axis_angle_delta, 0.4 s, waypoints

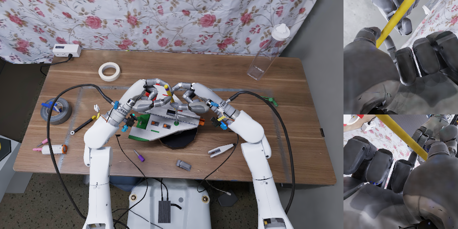R 492 4 344, -21 96 -20, -97 -23 -8, 20, tips -37 -152 231, -34 -180 232, -13 -144 135, 8 -147 132, 28 -154 129. L 488 10 387, -8 -99 -10, 98 -10 17, 9, tips -55 155 222, -56 173 222, -25 147 126, -5 154 128, 13 161 121. Camera 149 4 947, 43 0 -90, 2 -100 1

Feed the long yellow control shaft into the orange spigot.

right position: 0.2 -0.7 0.1; rotation: -0.23 0.74 -0.63 0.3; gripper: 2.5; ring: 0.0 0.0 0.0
left position: 0.0 0.0 0.0; gripper: 0.0; index: 0.0 0.0 0.0
